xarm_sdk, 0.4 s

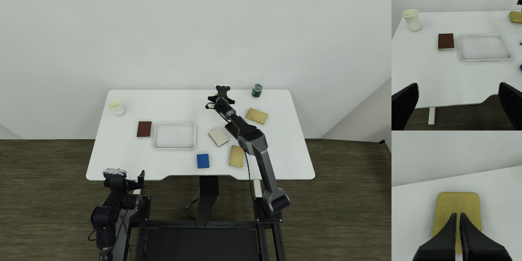R 615 -117 76, 74 -12 -67, -17 -98 -2, 4. L 101 299 219, 82 -7 -57, -5 -100 4, 100. Camera -161 32 1033, 50 0 -87, 1 -100 1
right.set_servo_cartesian([614.9, -116.7, 75.8, -178.6, -48.2, -11.1])
right.set_gripper_position(34)
left.set_servo_cartesian([101.1, 298.8, 219.3, 175.7, -55.4, 0.5])
left.set_gripper_position(850)

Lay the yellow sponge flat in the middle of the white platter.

right.set_servo_cartesian([618.5, -116.8, 58.4, -179.3, -48.1, -12.3])
right.set_gripper_position(28)
left.set_servo_cartesian([101.1, 298.7, 219.4, 175.7, -55.4, 0.5])
